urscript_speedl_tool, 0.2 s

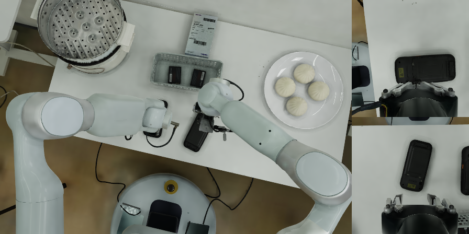R 106 1148 163, 0 100 -1, -96 1 26, 59. L -75 1197 120, 0 100 0, 30 0 96, 0. Camera 1233, -1 99 13, 100 1 0

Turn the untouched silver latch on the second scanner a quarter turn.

speedl(in_tool([0.000, 0.000, 0.000, 0.00, 0.00, 0.00]), a=5) # right
rq_move(87) # right
speedl(in_tool([0.001, -0.002, 0.009, 0.00, 0.00, 0.00]), a=5) # left
rq_move(255) # left
